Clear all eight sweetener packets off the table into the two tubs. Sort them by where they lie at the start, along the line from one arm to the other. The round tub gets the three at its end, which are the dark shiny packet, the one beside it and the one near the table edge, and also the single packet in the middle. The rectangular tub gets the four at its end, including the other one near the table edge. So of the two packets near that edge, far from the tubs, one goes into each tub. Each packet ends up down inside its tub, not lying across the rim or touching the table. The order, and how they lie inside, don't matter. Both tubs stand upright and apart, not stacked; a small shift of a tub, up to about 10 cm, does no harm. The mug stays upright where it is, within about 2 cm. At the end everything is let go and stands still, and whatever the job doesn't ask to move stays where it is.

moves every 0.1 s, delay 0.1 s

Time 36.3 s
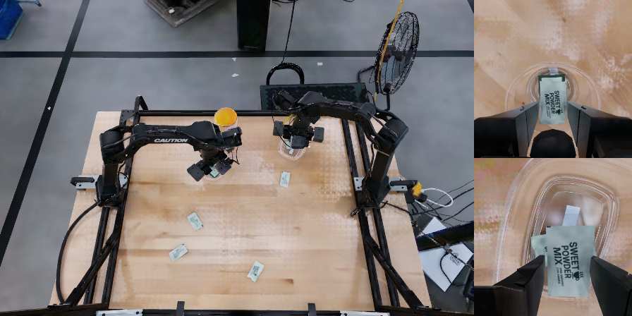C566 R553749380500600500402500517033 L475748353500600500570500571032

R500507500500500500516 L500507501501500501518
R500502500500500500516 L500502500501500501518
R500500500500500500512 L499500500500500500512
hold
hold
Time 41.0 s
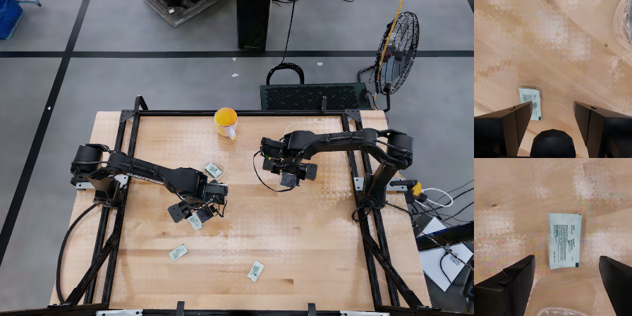C566 R543747345500600500403500523048 L464746315500600500583500556049

R500506500 L495508489
R500506500 L495508489
R500506500 L495508489499499500500
R501507500 L495508489
R501507500 L495508488
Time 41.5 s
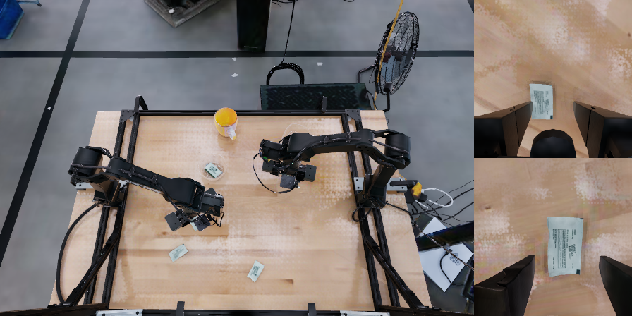C566 R543750345500600500403500523048 L462750310500600500583500556049

R500507500 L495508488
R500510500 L497511492
R500513500 L498514497
R500512500 L499513499
R500510500500501500495 L500510499500499500495
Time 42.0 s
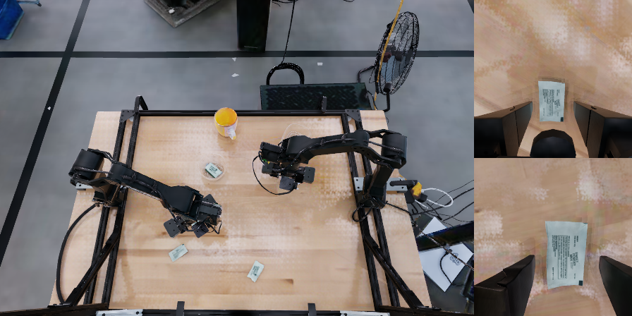C566 R542755345500600500403500523048 L460755306500600500583499556049

R500508500500501500495 L500507500500499500495
R501505500500500500493 L500505500500500501493
R500502500500500500493 L499503500500500501493
R500502500500500500493 L499503501500500500493
R500502500500500500493 L499503501501500500493
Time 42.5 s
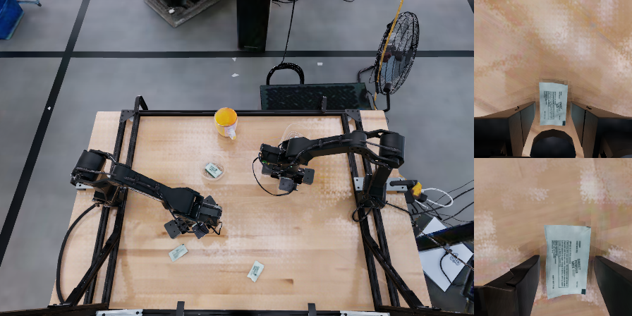C566 R543757345500600500403500524039 L460757305500600499582500557040

R501502500499500499493 L499504501501500501493
R501503500499500499493 L500504501500500501493
R500503499500500500493 L500503501500500501493
R501502500500500500493 L499502502501500501493
R502487499500499499493 L501486512502500500493
